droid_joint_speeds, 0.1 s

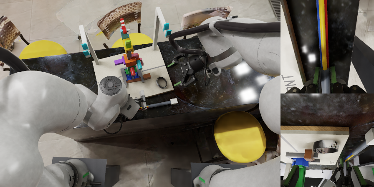R joints -1 17 6 -133 55 125 37, 446 -117 85, -19 68 -70, -96 -29 -3, 83. L joints -34 4 1 -164 0 169 44, 290 110 17, 0 0 -100, -97 -23 0, 15. Camera 75 5 917, 32 2 -95, 4 -100 -1

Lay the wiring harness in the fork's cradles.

[0.06, 0.05, 0.01, 0.02, 0.01, 0.05, -0.05, 0.03, 0.00, 0.00, 0.00, 0.00, 0.00, 0.00, 0.00, 1.00]
